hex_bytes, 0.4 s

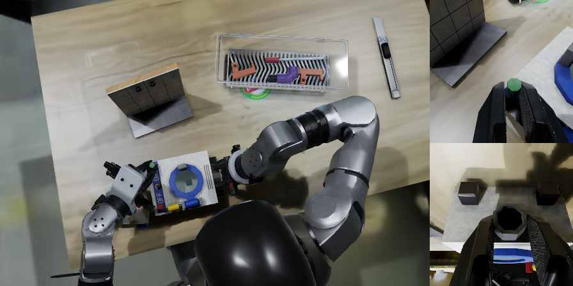R 5 882 80, -49 86 -10, 21 0 -98, 26. L -128 858 99, 47 51 72, 84 1 -55, 10. Camera 931, 0 99 17, 100 0 0

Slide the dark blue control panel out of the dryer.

8028057FE7F9802805FFF83979D8627E48097E9FFF
